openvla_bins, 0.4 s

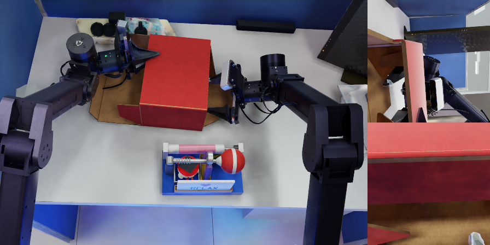R 70 -73 952, -94 5 33, 12 -89 45, 87. L -76 -175 904, 97 -20 13, 5 -39 -92, 3. Camera 868, 5 -43 -90

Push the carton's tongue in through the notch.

170 133 126 127 130 127 254 128 128 128 128 128 128 0
